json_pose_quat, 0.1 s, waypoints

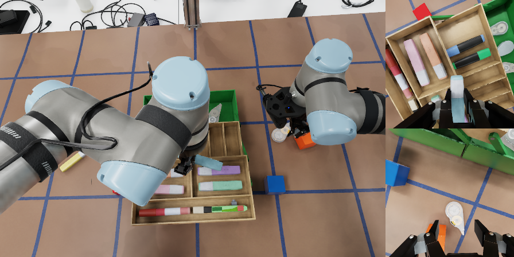R 502 -279 90, 1 0 -100, 94 35 0, 63. L 370 0 208, -1 0 -100, 94 -34 -1, 23. Camera 183 -30 793, 41 4 -91, -1 -100 -5
{"right": {"position": [0.502, -0.279, 0.090], "rotation": [0.003, 0.569, 0.822, 0.000], "gripper": 0.063}, "left": {"position": [0.370, 0.000, 0.208], "rotation": [0.004, -0.819, -0.573, 0.002], "gripper": 0.023}}

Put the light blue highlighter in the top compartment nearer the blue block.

{"right": {"position": [0.502, -0.280, 0.090], "rotation": [0.004, 0.572, 0.820, 0.001], "gripper": 0.064}, "left": {"position": [0.333, -0.045, 0.210], "rotation": [0.003, -0.703, -0.711, 0.002], "gripper": 0.000}}
